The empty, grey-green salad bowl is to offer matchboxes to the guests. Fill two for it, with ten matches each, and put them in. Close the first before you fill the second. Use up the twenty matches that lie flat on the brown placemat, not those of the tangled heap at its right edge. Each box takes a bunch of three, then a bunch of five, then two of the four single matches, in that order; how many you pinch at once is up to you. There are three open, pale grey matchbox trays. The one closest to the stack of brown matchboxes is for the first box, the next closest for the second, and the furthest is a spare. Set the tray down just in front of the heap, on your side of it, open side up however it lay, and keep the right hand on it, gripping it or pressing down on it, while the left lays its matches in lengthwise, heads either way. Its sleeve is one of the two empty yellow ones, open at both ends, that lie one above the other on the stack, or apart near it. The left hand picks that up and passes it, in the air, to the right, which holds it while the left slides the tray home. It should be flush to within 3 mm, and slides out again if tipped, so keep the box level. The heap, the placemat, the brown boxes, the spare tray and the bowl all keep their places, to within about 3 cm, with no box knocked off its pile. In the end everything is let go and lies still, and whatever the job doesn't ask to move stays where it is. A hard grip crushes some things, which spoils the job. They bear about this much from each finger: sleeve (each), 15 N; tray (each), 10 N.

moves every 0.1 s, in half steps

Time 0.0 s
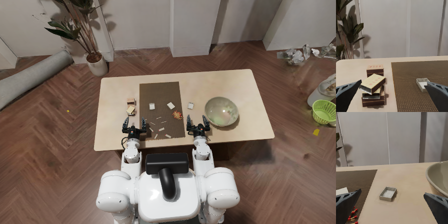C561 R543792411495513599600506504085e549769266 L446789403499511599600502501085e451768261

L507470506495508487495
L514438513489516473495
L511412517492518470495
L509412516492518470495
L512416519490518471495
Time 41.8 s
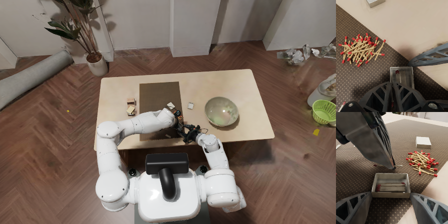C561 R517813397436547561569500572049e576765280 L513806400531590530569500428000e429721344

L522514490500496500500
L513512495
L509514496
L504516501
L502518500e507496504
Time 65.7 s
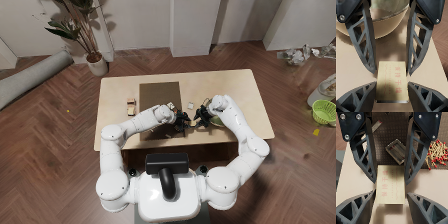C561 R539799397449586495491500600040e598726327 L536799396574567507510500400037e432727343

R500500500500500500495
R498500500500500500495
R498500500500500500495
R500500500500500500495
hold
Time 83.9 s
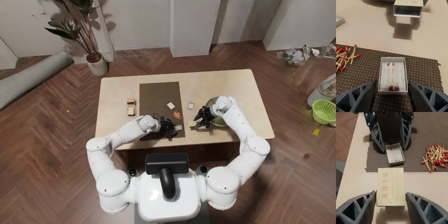C561 R539799397439579494493502600037e598725328 L511813395572567520527500404043e415736330

L504502501500502500495
L502500500500500500495
L504498501502500500495
L504498501502500500495
L502500500500500500495
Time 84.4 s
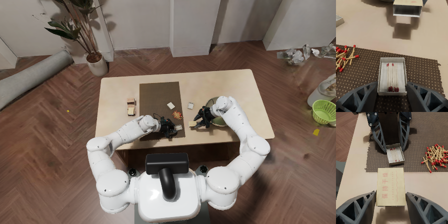C561 R539799397439579494493502600037e598725328 L511813395572567520526500404035e415736330

hold
hold
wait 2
L500476500500500500495
L500452500500500500495
L499460504502500498495
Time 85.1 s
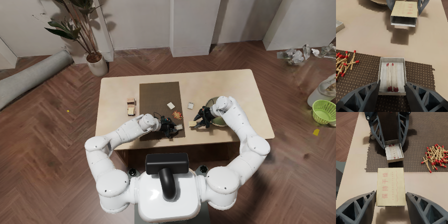C561 R539799397439579494493502600037e598725328 L512809394572567519526499403032e414734330

L499482506502500500508
hold
hold
hold
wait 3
L515482497502502488500
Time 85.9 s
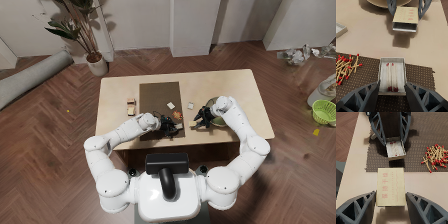C561 R539799397439579494493502600037e598725328 L511807395571567519526500403032e413733331

L532464494507506477500
L528472494505506478500
L517490495501502486500
L513498499502502490500
L517496497502502490500
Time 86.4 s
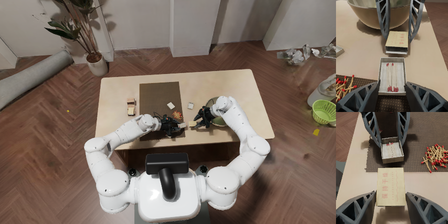C561 R539799397439579494493502600037e598725328 L518801394582554519522500403032e413735329

L515496497502502490500
L515496497502502490500
L509500498
hold
hold
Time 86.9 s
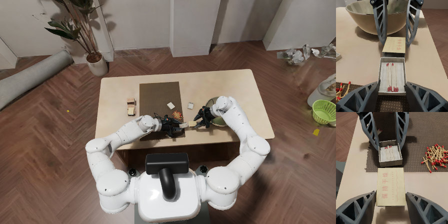C561 R539799397439579494493502600037e598725328 L520801394585550519521500402032e414737329

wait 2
L506498501
L510496502496498499500
L512496502
L510498502
L506500501
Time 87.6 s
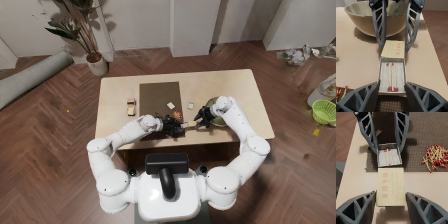C561 R539799397439579494493502600037e598725328 L522800394585550518522498402032e416737329

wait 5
L500502500
L500504498
L501506496
L501508494
L505504497
L506502499499500504500
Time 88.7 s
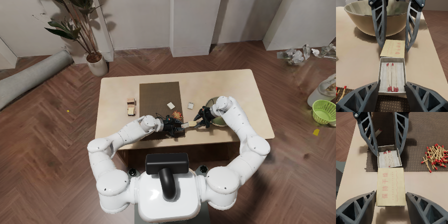C561 R539799397439579494493502600037e598725328 L523801394584550519523498403032e416737330

L506498501498504512500
L506492501499510516500
L507488504499512516500
L509488504499512516500
L507490504500508508500
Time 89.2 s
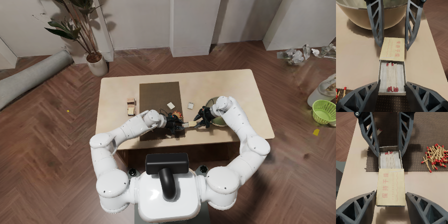C561 R539799397439579494493502600037e598725328 L524800394578561512516499401032e419733334

L504494501
hold
hold
L504502501500504500500
L506502501500508498500
L507502504501508496500
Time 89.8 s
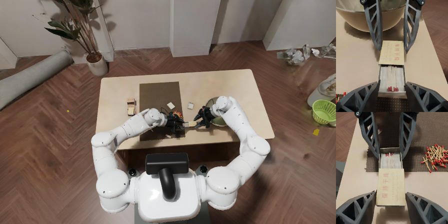C561 R539799397439579494493502600037e598725328 L525800395579561510513499401032e421733336

L507502504501508496500
L514502503
L518500502
L520500500
L520500502
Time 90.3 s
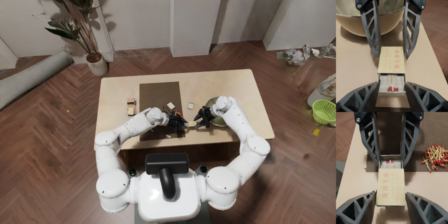C561 R539799397439579494493502600037e598725328 L528800395580559507510499400032e425733337

L512500501500500502514
L504500499500500502508
hold
hold
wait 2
L484502499501502504500
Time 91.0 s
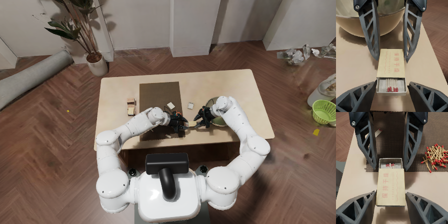C561 R539799397439579494493502600037e598725328 L530800395580560507510499400041e426733338

L469502500501502506500
L469500502501502506500
L485500501501500504495
L496500497500500500495
L498502500500500500495
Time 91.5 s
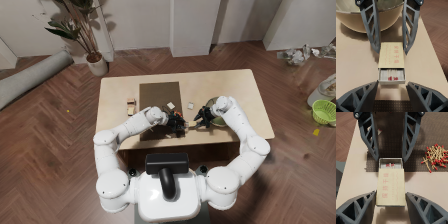C561 R539799397439579494493502600037e598725328 L526799395578562507508500400037e424732338

L496502501500500500495
L498502500500500500495
L498502500500500500495
L498502500500500500495
L498502500500500500495
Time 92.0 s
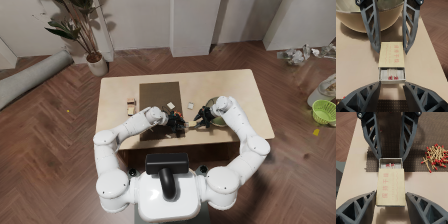C561 R539799397439579494493502600037e598725328 L526800395578562507509500400029e424732337

hold
hold
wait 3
L510498502
L518498502
L520498500
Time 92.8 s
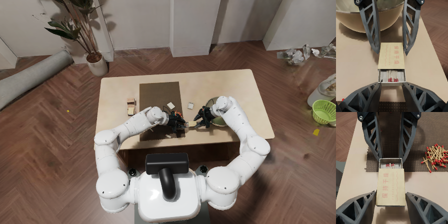C561 R539799397439579494493502600037e598725328 L527800395578562506508500400026e425732338

L516498501
L516498503
L518496502
L516496501
L514496503
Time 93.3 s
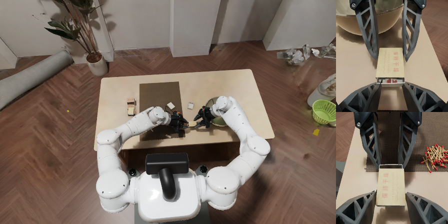C561 R539799397439579494493502600037e598725328 L530800395578563506508500400026e427732338

L516496503
L512496502
L508496502
L504496503
L504496503
L502496502
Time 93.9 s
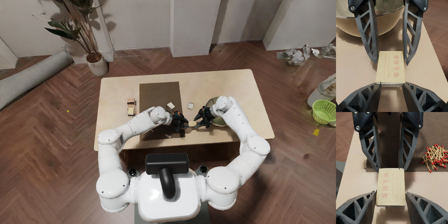C561 R539799397439579494493502600037e598725328 L532800396578563506508500400026e427732339

hold
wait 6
L478494497
L454488494
R509478504500504500500 L431484496
R519456508500508500500 L427480495
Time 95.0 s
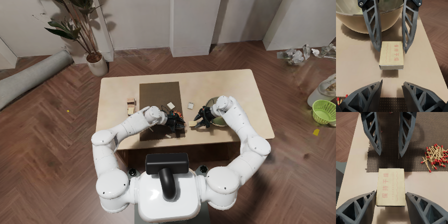C561 R540797397439579494495503600037e599724327 L523797395578563507509500400026e420730337

R522446511502510500500 L434478494
R536446516502516502500 L436480495
R547448518502522502500 L434480492
R557448522502526500500 L430480493
R534468511502514500500 L458486497
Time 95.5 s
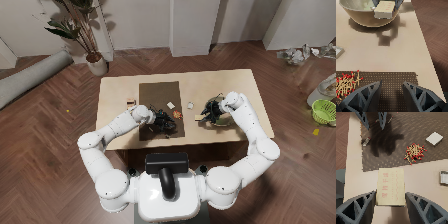C561 R549785401438578504510502599037e605719322 L508793394578563507509500400026e409726332

R542482515502518500500 L486494499e490506490
R555486522502526502500 L501498496e499510494
R557490518500526502500 L499502494
R559496519500526502500 L499504496
R567500522500530502500 L498502498
